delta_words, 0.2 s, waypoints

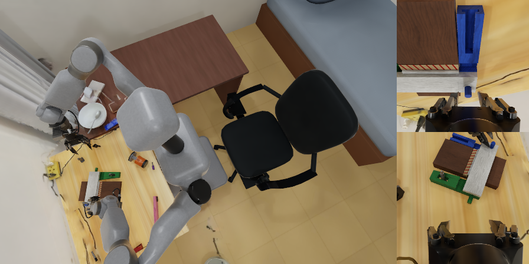R -635 1056 226, 7 92 -38, -93 -8 -37, 73. L -613 1142 -58, -70 71 0, 0 0 -100, 36. Camera 1188, 0 95 31, 100 0 0

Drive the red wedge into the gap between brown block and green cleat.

R left 1 tipaway 0 close 1 L right 96 up 38 near 57 tipnear 4 cw 16 tipright 7 open 2
